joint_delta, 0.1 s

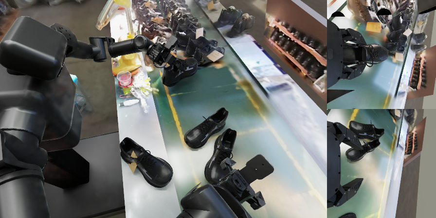R joints -102 -70 107 -92 -99 37 -6, 622 -356 233, 64 20 -74, 30 -95 0, 107. L joints -27 45 -16 -97 96 43 70, 589 383 137, 57 29 -77, 46 -89 0, 75. Camera 303 -427 864, 13 56 -82, 97 -22 0

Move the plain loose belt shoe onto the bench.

R500500500500500500500501 L500500494493497499503459
